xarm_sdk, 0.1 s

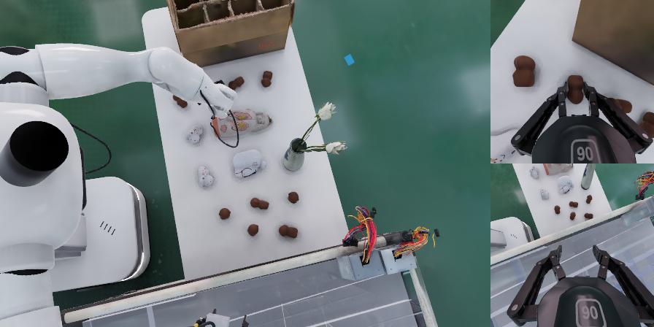R 343 -351 340, 26 45 -85, 94 -32 12, 74. L 352 425 18, -12 51 -85, 85 49 17, 37. Camera 404 -215 1333, 4 24 -97, 99 -15 0
right.set_servo_cartesian([342.5, -351.4, 339.9, 171.9, -30.3, 75.4])
right.set_gripper_position(637)
left.set_servo_cartesian([352.5, 425.3, 18.3, 168.7, -29.5, 125.6])
left.set_gripper_position(324)

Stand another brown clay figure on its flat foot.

right.set_servo_cartesian([342.4, -351.4, 339.9, 171.8, -30.3, 75.5])
right.set_gripper_position(640)
left.set_servo_cartesian([352.2, 425.1, 21.7, 168.6, -29.5, 125.6])
left.set_gripper_position(0)
